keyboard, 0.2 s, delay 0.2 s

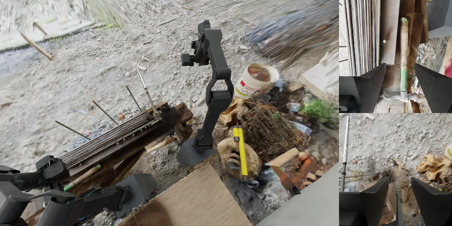R 159 533 573, -3 93 38, 100 0 9, 39. L -470 641 -14, 12 99 8, 59 -1 -81, 52. Camera 747, 1 90 44, 100 -1 0

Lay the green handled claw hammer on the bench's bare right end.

L> a23 f9 s19 i1 l2
